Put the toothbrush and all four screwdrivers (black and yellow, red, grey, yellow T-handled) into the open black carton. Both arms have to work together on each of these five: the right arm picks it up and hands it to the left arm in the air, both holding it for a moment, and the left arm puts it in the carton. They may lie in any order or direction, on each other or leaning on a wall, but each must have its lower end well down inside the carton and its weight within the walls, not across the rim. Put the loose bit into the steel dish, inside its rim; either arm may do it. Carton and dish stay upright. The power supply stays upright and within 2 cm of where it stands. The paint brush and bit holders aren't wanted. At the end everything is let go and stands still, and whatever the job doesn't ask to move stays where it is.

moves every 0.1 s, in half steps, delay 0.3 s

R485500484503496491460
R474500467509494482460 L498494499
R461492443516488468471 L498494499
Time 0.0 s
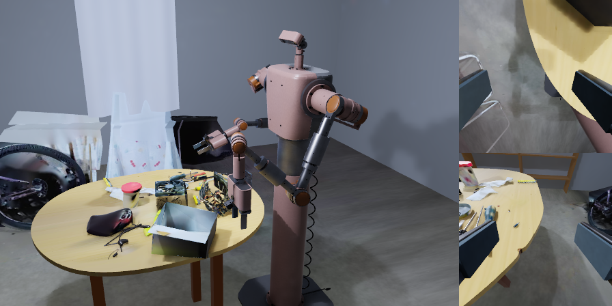C520 R453691793413536468464497593078e590667857 L508692595501600501466499594078e567672608

R456490427521482454491
R467480422525480449500
R482480426527480448500
R487482425529480449500
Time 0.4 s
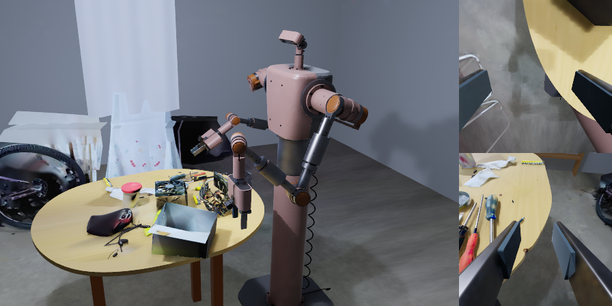C520 R448693786424557467458497591031e571676850 L508692595501600502466499594078e567672608

R487484423530480447500
R492522433527482455500
R496558441525484460500
R508572471517492476500
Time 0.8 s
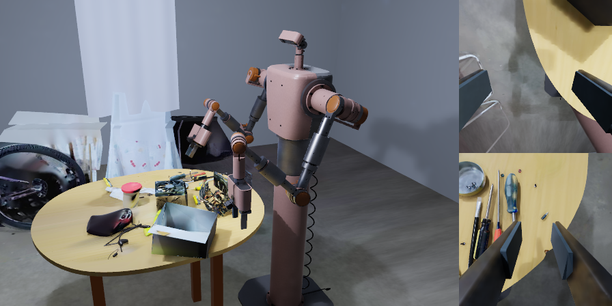C520 R444692769463590476443499582029e522684828 L508692595501600502466499594078e567672608

R513560492507496492500
R516536504
R510512502
R506504502
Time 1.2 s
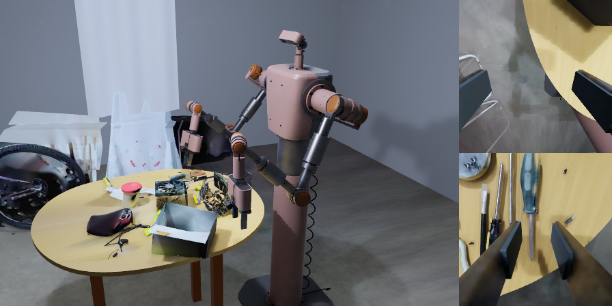C520 R444701761480597483437500578029e506680816 L508692595501600502466499594078e567672608

R504502501
R504502501
R504502501
R504502501
R504502501
hold
R503512492500496500500
R501522485500492500500
R498532487
R497538490
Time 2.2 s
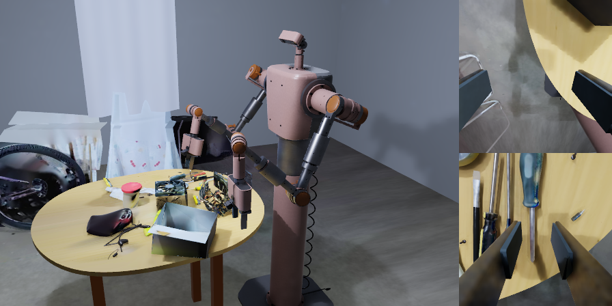C520 R445705762481597484437500577029e509681817 L508692595501600502466499594078e567672608

R496536494
R498532495
R499518497
R503506499
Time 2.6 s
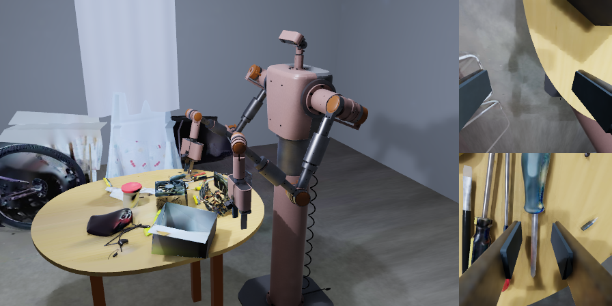C520 R444712760481597484435500576029e511681818 L508692595501600502466499594078e567672608

hold
hold
R500502500500498500471 L500486500500500500479
R500500500500498500471 L500470500500500500479
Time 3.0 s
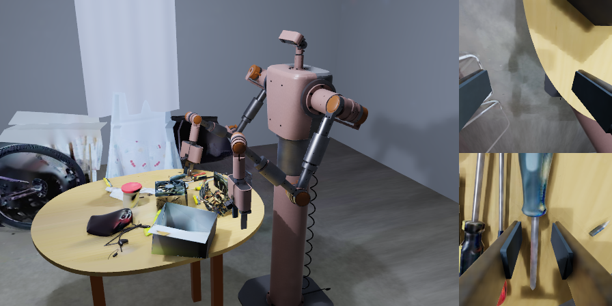C520 R444714759481597484435500576029e512682818 L508692595501600502466499594078e566671608

R500500500500500500491 L488448509500494500495
R500500500500500500495 L477434517500488500500
R500480500500500500495 L446434538499476502500
R500460500500500500495 L425442554499464502500
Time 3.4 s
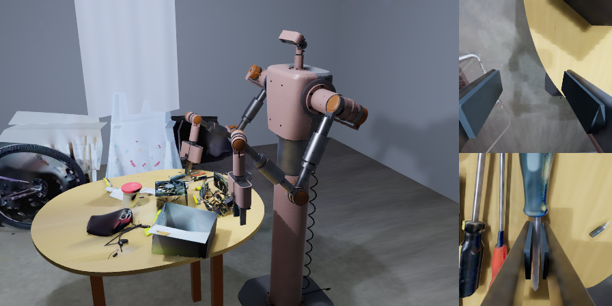C520 R443714759481597484434500575006e511682818 L508688595502600501466499594057e563670608

R502422490497498501495 L418450568502462501500
R502394482497494501495 L420454573502462501500e434448542
R512402436496480505495 L430458583500462500500e443452539
R520420397494468506495 L436462588501464498500
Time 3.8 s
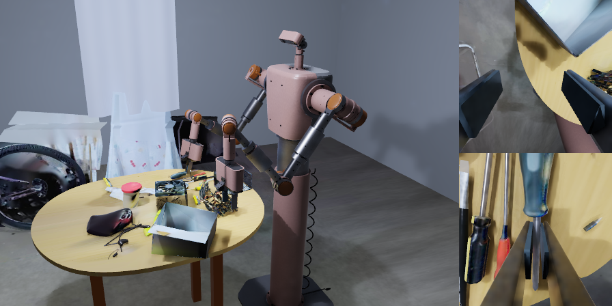C520 R444709759482597485433500575006e509681816 L497675603500600501446499584057e550662615

R530438375492460505495 L442466596501466498500
R530446370492458505495 L449470601503466499500
R533450367492458505495 L455474607503466499500e469462531
R532450369492458505495 L459476606503468499500e474462497
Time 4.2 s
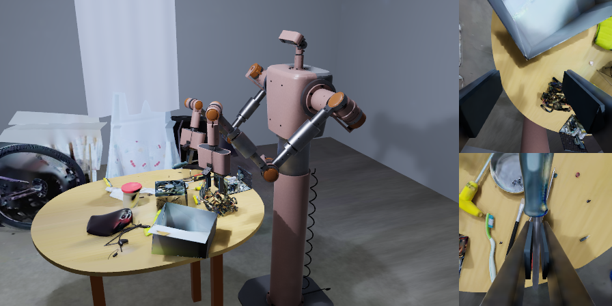C520 R448691745483596478422500563006e500675806 L483667620501600502423499564057e538652625

R534450370490458503495 L461478603503472499500
R535450368490458503495 L461478603503470499500
R532454376490460503495e465448443 L462478605503468499500e466442488
R531456386491464501495e463446450 L463478603501468498500e466432483
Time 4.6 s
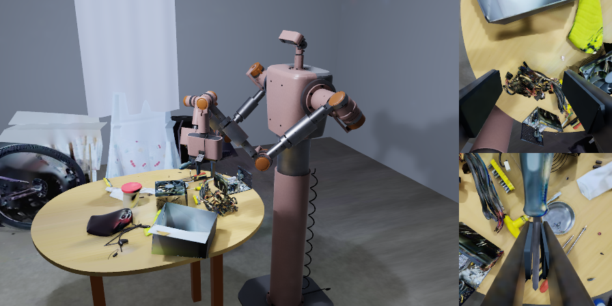C520 R454682719488594468407500536006e495669791 L474662641501600505408499540057e531644632

R520468420496474501495 L465490596501472498500
R515476442497482501495 L467502592503474499500
R508488471497490501495 L478532560501482498500e487470489
R503496491e485490507 L491556531500494500500e500500483
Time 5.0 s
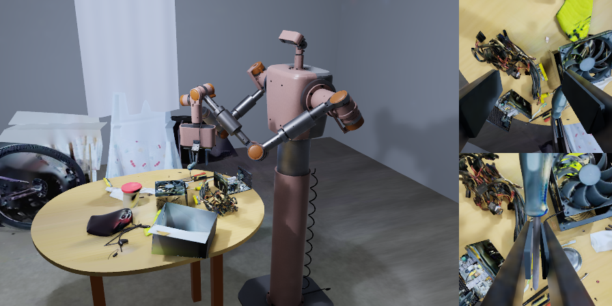C520 R460673695496592460401500510006e490660780 L466658663501600507401500515057e525634631

Re480492514 L497556509
L501544504
L502522501e501498485
L500508500e497490484
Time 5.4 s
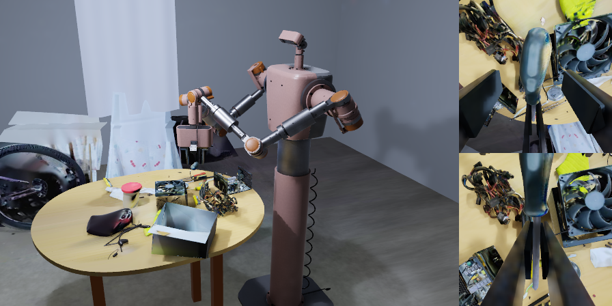C520 R462671689499591459400500503006e488656777 L462665675500600508400500505057e523628630

hold
hold
hold
hold
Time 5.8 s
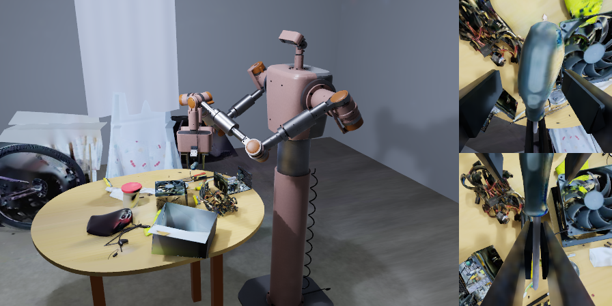C520 R462671689499591459400500503006e487656778 L462669675500600508400500505057e524630627

L500500500498500499460
L500500500498500499460
L500500500500500500462
L502500501500500500472
L502500501500500500472
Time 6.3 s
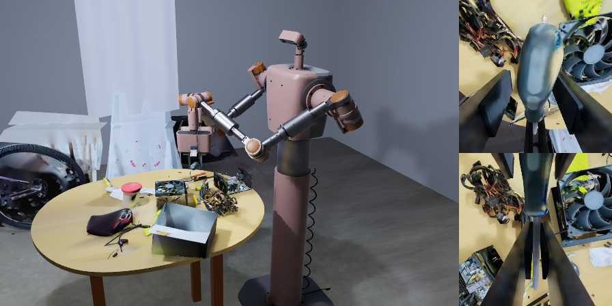C520 R462671689499591459400500503006e487656778 L462670675501600508400500505033e523629627

L500500500500498500472
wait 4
R500500500500502500514
R500500500500502500513
R500500500500500500507
hold
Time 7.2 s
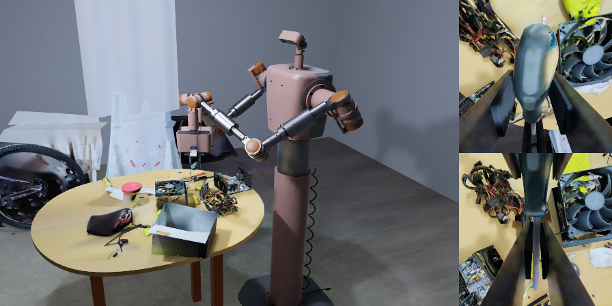C520 R462671689499591459400500503009e487656778 L462670675500600508400500504029e523629627

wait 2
R501480509
R502462518
R498452535502484501500 L502502490500498500490e499488474
R495456549504470499500 L500502481500494500490e500488464
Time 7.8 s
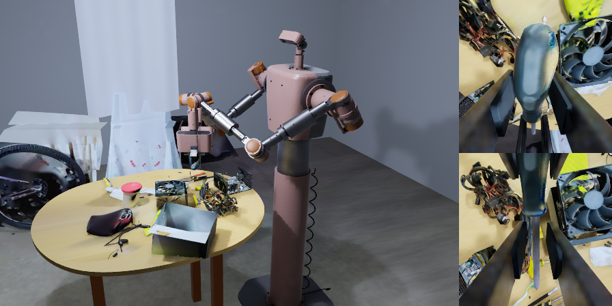C520 R462670689499591459400500504019e486655778 L462670674501600508400500503029e523629627

R487488555506456500500 L501504462498490499490
R483522553508444501500 L501504451500486500490
R482538555510442502500 L502506437500480500490
R482538555509442503500 L503508427498476499490
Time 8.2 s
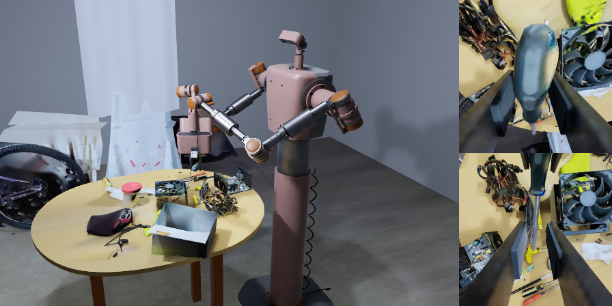C520 R462662698506592461402499482019e480651781 L462671671501600507400501500029e524628622

R482538555509440503500 L503508416498474499490
R482538555509440505500 L502508411497472501490e522506438
R482538555509442505500 L503510410497472501490e522504438
R482538555508442507500 L503510410498472499490
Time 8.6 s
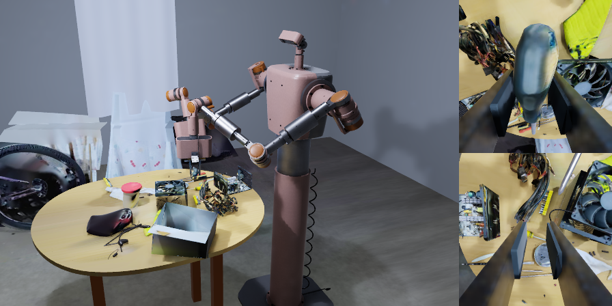C520 R459669708518594472417499445019e475649787 L463671659500600507401501486029e526630615

R482538555507440509500e495500515 L504510412498472499490
R484538556507440509500e499506515 L502508411498472499490
R485538552504442508500 L503510410498472499490
R485538554504442508500 L504510412498472499490e523520478
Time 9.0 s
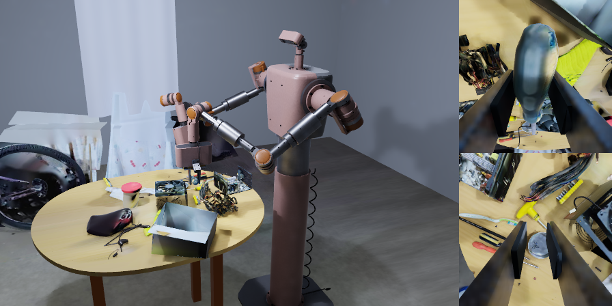C520 R455677721522597488456498410019e471646793 L463674639499600505407500464029e531632603

R482538555503442510500 L503510410498472499490e521522484
R482538555501440509500e502516535 L503510414501470498490
R482542555501440509500e508522537 L503508416501472498490
R485546554499442508500 L503508416498474499490
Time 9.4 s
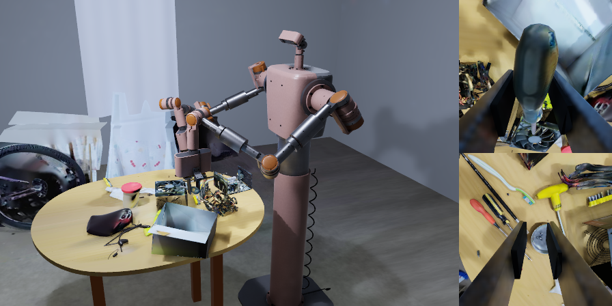C520 R452684730519598498494499400019e470647798 L464675623498600503415500448029e536634596

R488572545499452508500 L504506431498478499490e510514497
R490600539500462506500 L503506444498482499490e505516508
R496586522499480502500 L501504462500486500490
R500564511 L501502475500490500490
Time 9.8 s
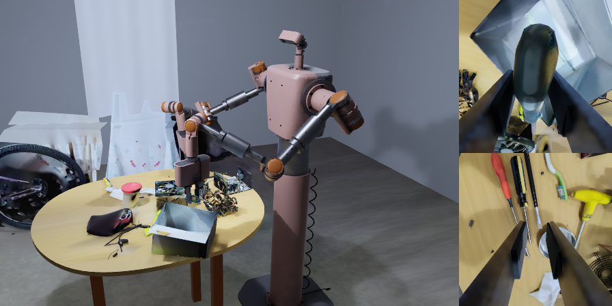C520 R448693740512599504538499407019e470650806 L464676606498600502426500433029e539635592

R501532503 L501502485
R499508502 L500502494e499506508
Le497506509
hold
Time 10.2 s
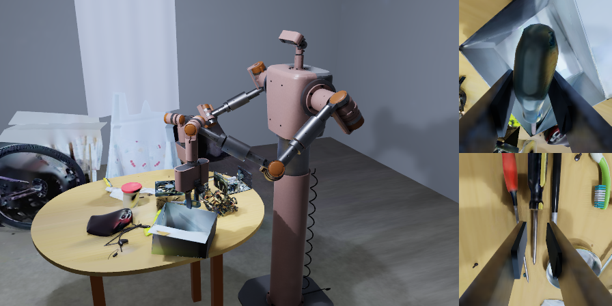C520 R447708744509599504549499413019e473655813 L465677599499600501432500427029e540637593

hold
hold
R502506501500500500493 L500520500
R502512501500500500493 L501540498
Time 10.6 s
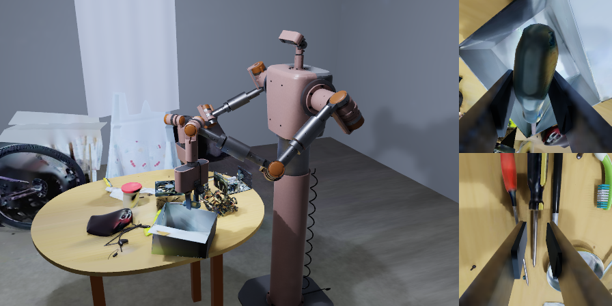C520 R447709744509599504549499413019e473655813 L465677598498600501433499426029e540638593

R502514501 L501578498
R502514501 L501610498e522554527
R502514501 L503614499e522556533
R501514503 L504606501
R502514501 L504580501
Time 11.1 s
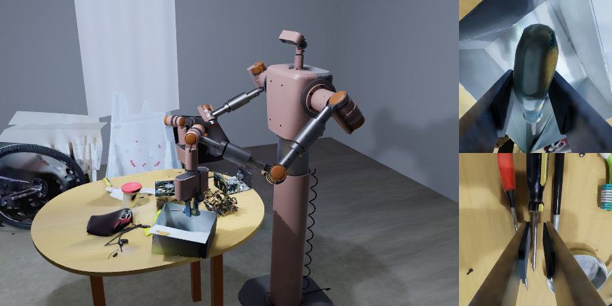C520 R448711744509599504549499413012e474656813 L464688598498600501433499426029e542642594

R502514501 L504556501
R502508501 L502528501
L500508500
hold
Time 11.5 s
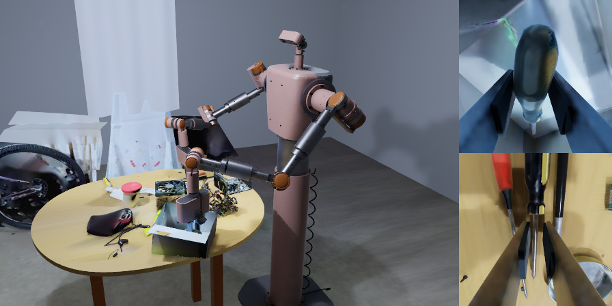C520 R448714744509599504549499413012e475657813 L465708597499600501433500426029e546651598

hold
hold
R500502500500500500488 L500500500500498500515
R500500500500500500488 L500500500500498500515
L501500498500500500511
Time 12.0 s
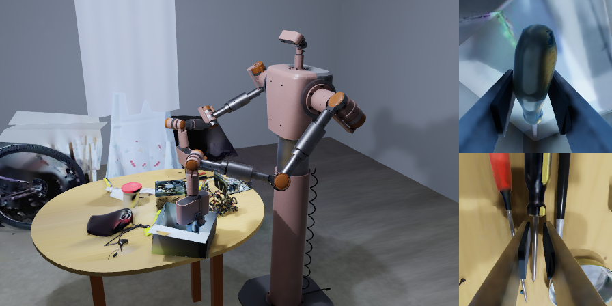C520 R448714744509599504549499413012e475657814 L465709598498600501433500426029e546651599

L500500500
hold
hold
L500490500
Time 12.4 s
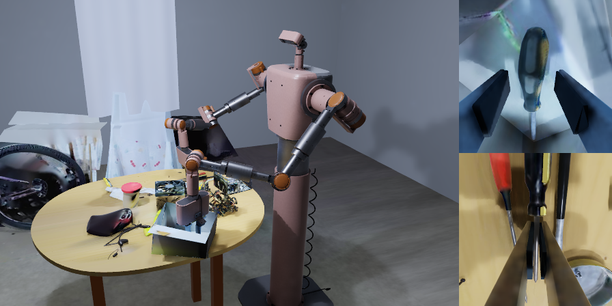C520 R448714744509599504549499413004e475657814 L465710598498600501433500425043e546651599

L500478500
R500480500 L500460500
R500460500 L498444499
R499420496500502500497 L497426501
R500390494500506500497 L497414501e477478511
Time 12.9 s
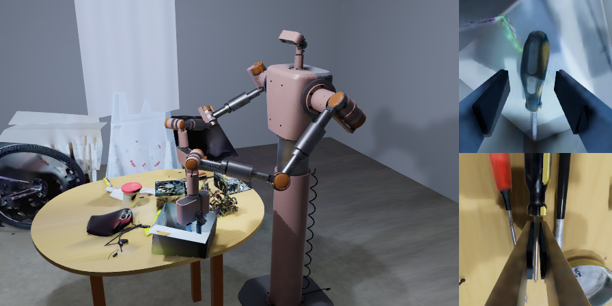C520 R448714745509599505550500413004e475657813 L465708598499600501433500426043e546651599

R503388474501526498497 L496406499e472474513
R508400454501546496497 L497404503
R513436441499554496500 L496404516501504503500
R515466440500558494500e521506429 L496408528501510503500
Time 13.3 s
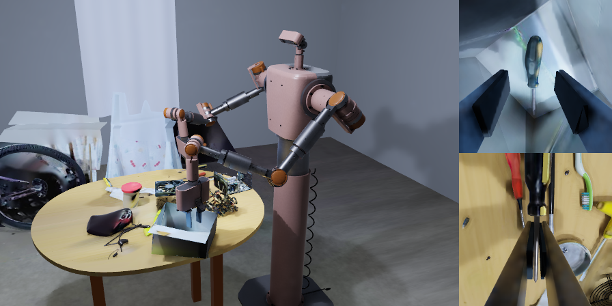C520 R449698744510599506544500410002e471652810 L466693597500600501433500425043e543646599

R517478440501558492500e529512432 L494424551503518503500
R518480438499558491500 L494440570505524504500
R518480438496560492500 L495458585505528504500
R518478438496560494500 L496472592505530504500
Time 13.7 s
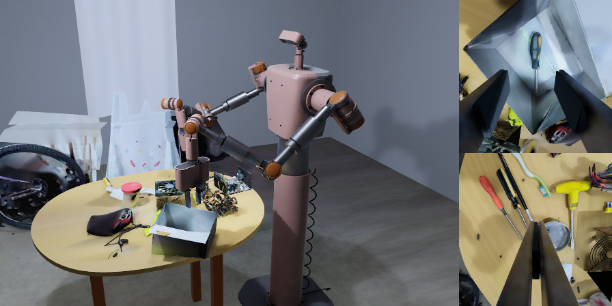C520 R451685733515599501503501400000e472649798 L465674601499600502430500429043e537640600

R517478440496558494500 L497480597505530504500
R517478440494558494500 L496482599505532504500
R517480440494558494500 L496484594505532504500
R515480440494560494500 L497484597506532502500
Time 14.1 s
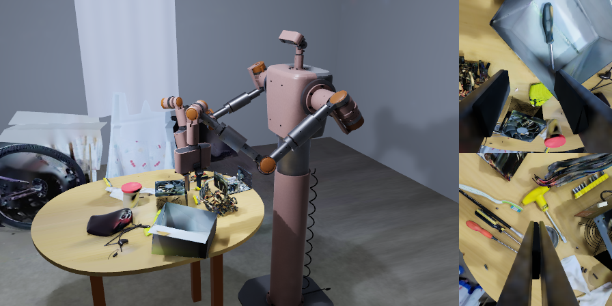C520 R455681719519598490453500412000e477651786 L464665621496600507416501446043e533638608

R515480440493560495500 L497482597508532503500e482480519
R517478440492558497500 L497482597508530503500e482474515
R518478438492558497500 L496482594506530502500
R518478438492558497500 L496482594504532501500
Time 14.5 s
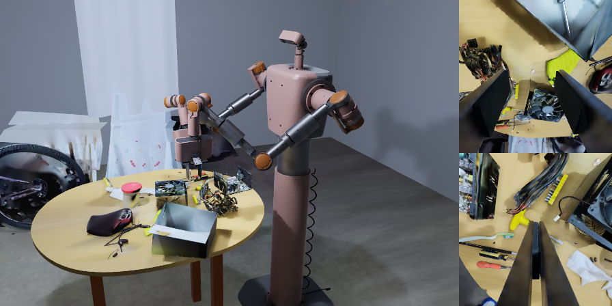C520 R457677709517597480422500438000e482652780 L463662639496599511407501464043e530637614

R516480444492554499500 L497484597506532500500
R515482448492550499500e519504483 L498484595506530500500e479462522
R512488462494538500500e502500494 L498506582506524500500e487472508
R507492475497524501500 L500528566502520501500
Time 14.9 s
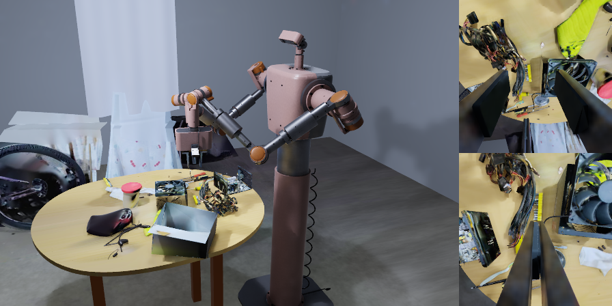C520 R460673697507595470402500478000e489654772 L462659658498599516401500486043e526632620

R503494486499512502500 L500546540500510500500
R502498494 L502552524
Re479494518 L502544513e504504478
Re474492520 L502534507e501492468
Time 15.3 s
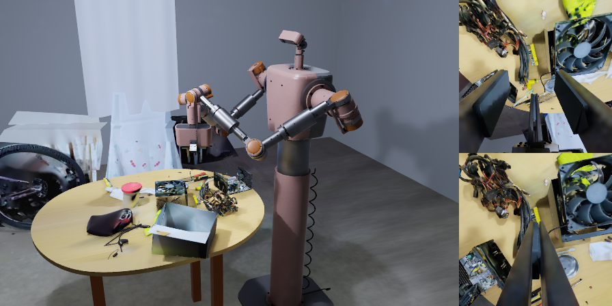C520 R462671690500594466400501504000e491655770 L462661673500598520400500503043e524628623

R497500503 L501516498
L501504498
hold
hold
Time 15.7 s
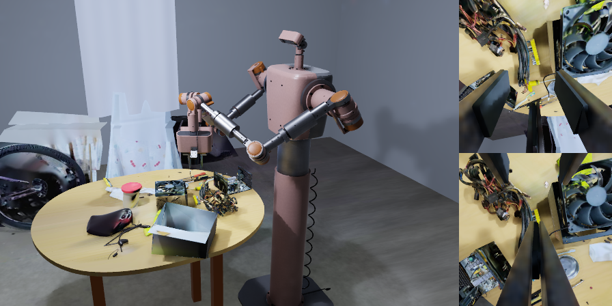C520 R462671689499594465400500504000e489654772 L462669677501598520400500504043e524630621

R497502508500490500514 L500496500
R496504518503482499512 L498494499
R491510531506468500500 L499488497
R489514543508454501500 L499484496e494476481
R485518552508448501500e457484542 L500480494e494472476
